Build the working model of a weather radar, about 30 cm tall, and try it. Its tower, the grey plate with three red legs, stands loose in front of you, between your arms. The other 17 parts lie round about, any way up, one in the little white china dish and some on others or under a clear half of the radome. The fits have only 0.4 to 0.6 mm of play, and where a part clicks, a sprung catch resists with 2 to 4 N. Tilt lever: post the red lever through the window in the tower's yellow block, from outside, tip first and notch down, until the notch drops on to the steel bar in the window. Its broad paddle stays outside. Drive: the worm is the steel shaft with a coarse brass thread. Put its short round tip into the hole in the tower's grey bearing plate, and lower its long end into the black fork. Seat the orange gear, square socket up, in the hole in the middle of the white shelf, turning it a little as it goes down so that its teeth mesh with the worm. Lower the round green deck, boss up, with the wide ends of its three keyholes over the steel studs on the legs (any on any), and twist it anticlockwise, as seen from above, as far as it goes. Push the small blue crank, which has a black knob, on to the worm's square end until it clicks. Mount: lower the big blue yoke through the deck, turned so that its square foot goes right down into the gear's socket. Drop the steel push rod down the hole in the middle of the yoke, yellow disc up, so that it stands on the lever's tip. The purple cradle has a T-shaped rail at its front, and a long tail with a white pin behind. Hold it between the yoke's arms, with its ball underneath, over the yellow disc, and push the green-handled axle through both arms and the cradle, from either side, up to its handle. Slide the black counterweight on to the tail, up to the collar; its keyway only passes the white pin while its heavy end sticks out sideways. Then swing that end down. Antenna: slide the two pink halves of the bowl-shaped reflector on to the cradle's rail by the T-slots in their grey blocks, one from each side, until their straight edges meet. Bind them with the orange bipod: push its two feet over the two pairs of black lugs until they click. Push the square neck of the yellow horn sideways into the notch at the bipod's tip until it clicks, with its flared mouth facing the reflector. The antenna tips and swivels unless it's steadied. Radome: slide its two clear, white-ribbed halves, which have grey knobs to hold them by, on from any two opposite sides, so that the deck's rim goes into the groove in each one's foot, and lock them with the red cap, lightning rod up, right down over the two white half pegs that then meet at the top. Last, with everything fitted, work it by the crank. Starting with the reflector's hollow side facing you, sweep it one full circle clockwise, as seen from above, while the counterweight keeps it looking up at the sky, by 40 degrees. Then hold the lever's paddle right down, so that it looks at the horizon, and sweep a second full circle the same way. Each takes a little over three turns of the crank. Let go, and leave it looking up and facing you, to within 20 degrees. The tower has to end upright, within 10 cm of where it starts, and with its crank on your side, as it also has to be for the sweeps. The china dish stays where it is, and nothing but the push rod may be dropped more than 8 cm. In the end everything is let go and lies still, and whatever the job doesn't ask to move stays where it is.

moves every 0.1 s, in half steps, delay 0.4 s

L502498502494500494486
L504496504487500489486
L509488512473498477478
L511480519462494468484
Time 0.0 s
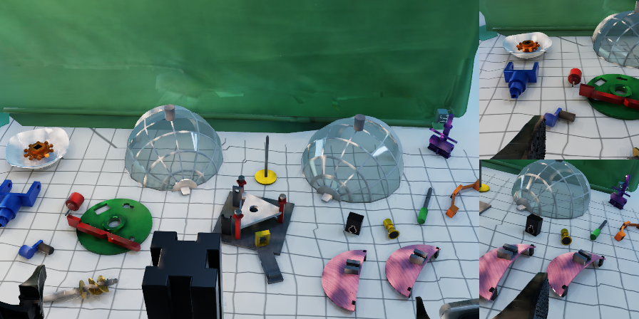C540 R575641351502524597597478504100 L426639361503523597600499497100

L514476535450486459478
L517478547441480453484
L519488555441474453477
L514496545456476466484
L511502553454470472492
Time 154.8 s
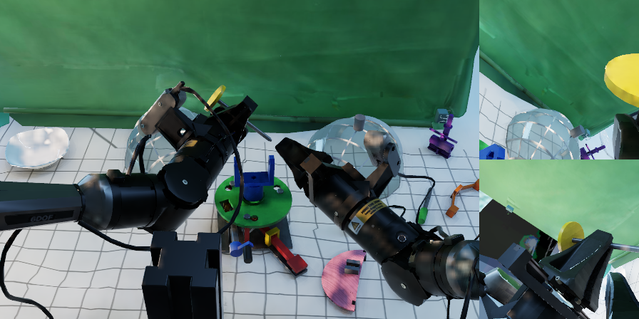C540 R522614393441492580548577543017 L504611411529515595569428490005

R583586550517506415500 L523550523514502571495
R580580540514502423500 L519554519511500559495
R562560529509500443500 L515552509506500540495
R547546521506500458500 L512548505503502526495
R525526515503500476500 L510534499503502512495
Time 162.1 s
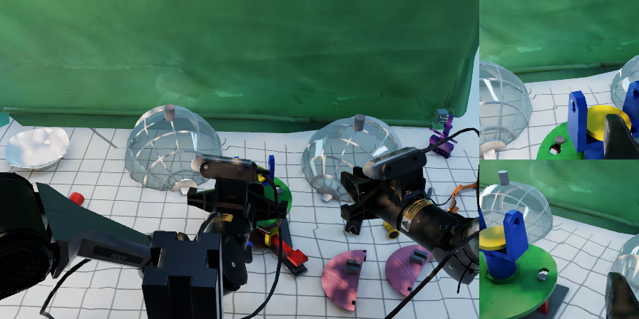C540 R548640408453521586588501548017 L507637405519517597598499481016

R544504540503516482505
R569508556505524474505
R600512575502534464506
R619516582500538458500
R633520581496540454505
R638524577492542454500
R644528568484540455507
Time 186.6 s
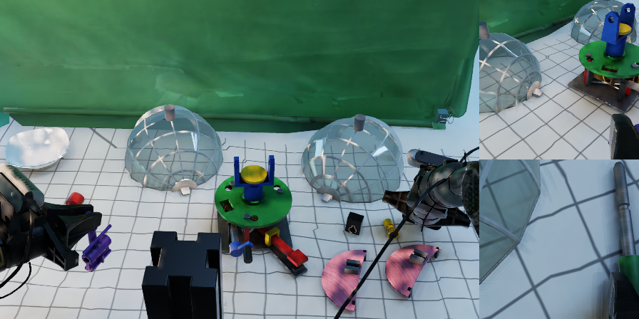C540 R589677421526579555590501457014 L453636383568526569571501430009

hold
hold
hold
hold
R500502496
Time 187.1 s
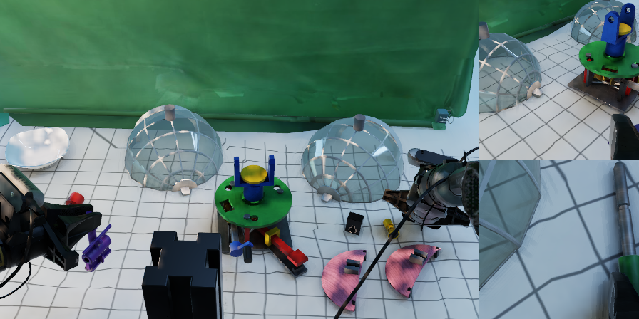C540 R589677421526579556590501456014 L453636383568526569571501430009

hold
R502502496
hold
hold
hold
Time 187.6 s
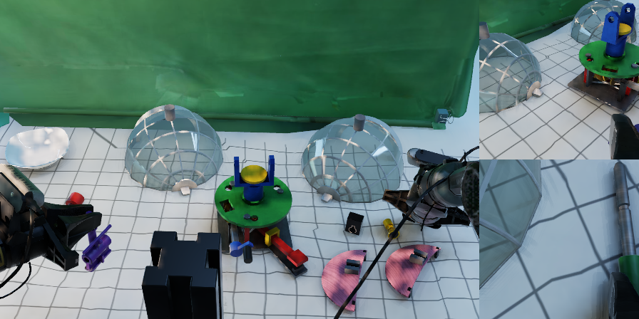C540 R589677421526579556590501457014 L453636383568526569571501430009

hold
R500494500
R500488500
R502476500
R502464502
R500454504
R496446508
R497450510
R497456512
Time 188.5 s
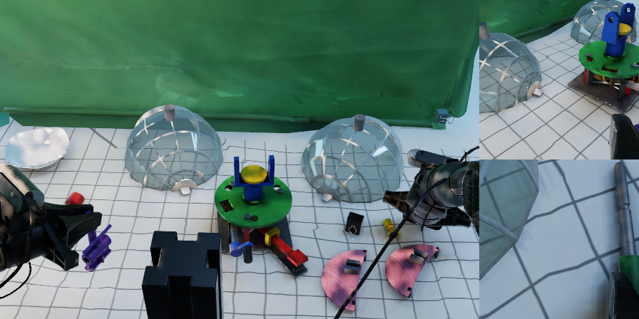C540 R589676420526580554590500457014 L453636383568526569571501430009

R495460518506492500500 L504498506504504504491
R491460523508486500500 L511494509509510510491
R486444535514472493500 L521486521519520521491
R483430547517462489500 L532478532528528531491
R482408565527448479500 L548472541538536540491
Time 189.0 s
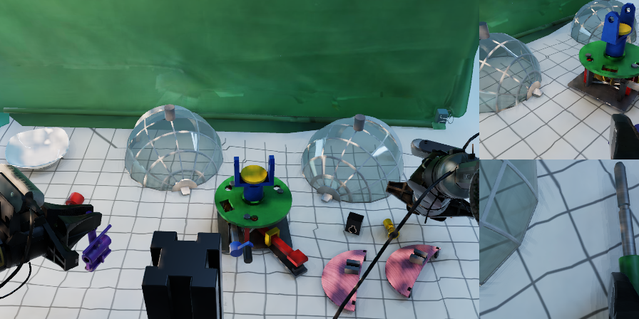C540 R589670420527580553590499457014 L453636383568526569571501430009

R482394575535440472500 L559468547545542546491
R486394571536438464500 L569464548551546547491
R489400565536438458500 L575464548555546547491
R471398562542434458500 L584468543559546545491
R451394561546426459500 L590472541560546543491
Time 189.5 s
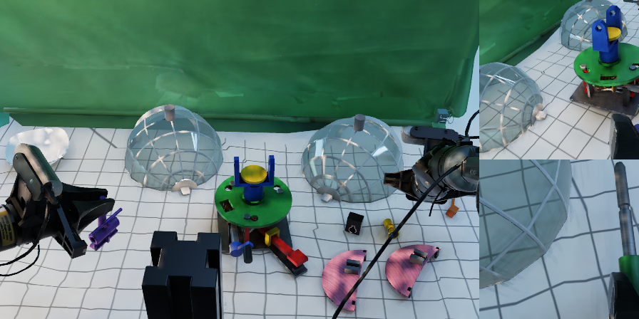C540 R586662425520576562597492478014 L459632388574528562557524421009

R437398550546422459500 L596480537562546539491
R432404536542424460500 L602486535564546537491
R429416516538424460500 L610496528564546535491
R428426502536424460500 L613502522566544532491
R423438486532424460500 L617508514566544528491
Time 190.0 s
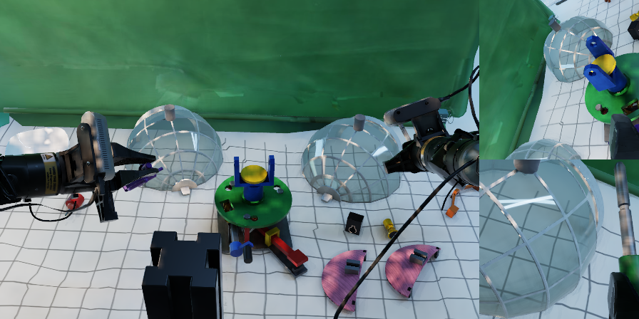C540 R579646436500554584590464523014 L477624397583531545512570430009

R422446474530422460500 L619510510568542526491
R424460460528422462500 L604520504557536521491
R427474448526422465500 L590528501549530515491
R433488440528424466500 L562534501532520508491
R436500435528428470500 L540536502522512505491
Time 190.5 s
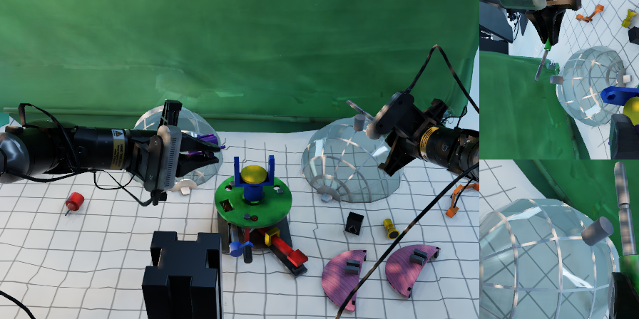C540 R565638436468543584555436554014 L501624401589533531477592469009

R437508443527440479500 L522526505512506501491
R437516449523450485500 L512520505506502500491
R444518467516468493500 L508512504
R447518479510480497500 L506506502
R457510488506490504500 L506504500
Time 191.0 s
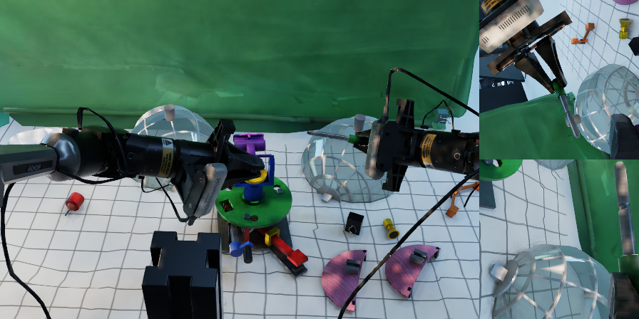C540 R552638424439542567507418557014 L513632401591534524466594495009

R470504496502496506500 L506504500
R482500501502498506500 L506504500
R492496504 L506504500
R498496504 L504502500
R498496504 L504502500
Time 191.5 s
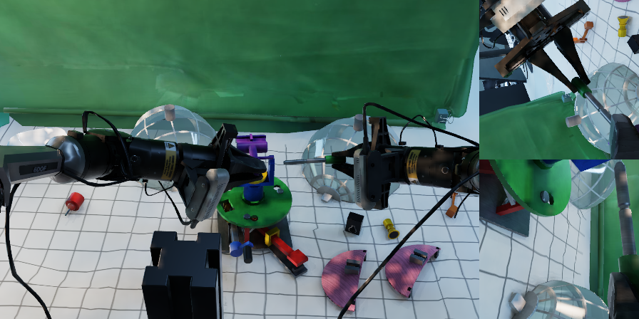C540 R542642419431541560494415552014 L513633401591534525466594496009

R498494504
R498494504
R498494502
R498496500
R498496500
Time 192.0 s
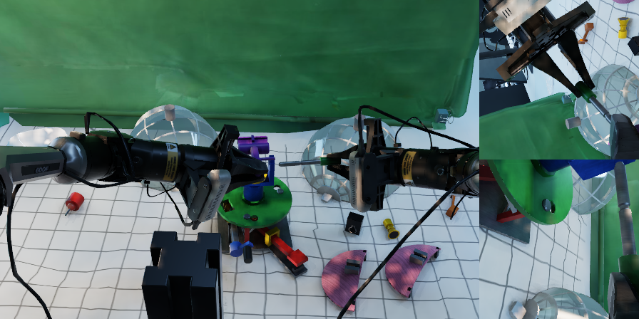C540 R542642419431541560494415552014 L514633401591534525466594496009

R498496498
hold
hold
hold
hold
